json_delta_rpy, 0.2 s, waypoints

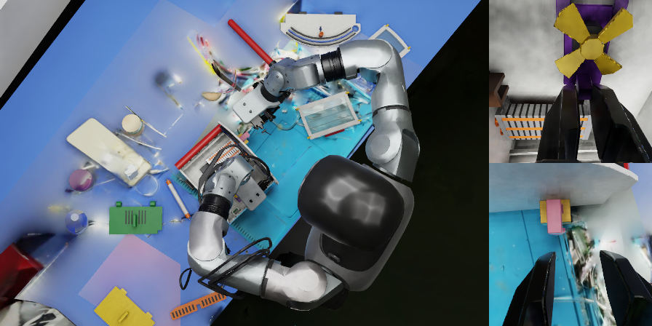R 286 -114 69, 15 47 -87, 95 -32 -1, 32. L 264 25 32, 18 2 -98, 23 97 6, 10. Camera 130 154 1206, 10 -15 -98, -84 -55 0

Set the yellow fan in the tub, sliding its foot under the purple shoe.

{"right": {"position": {"x": -0.1, "y": 0.0, "z": -0.2}, "rotation": {"roll": 0.0, "pitch": 0.0, "yaw": 0.1}, "grip": 0.40}, "left": {"position": {"x": -5.7, "y": 1.9, "z": -1.0}, "rotation": {"roll": 0.1, "pitch": 0.2, "yaw": 0.0}, "grip": 0.00}}
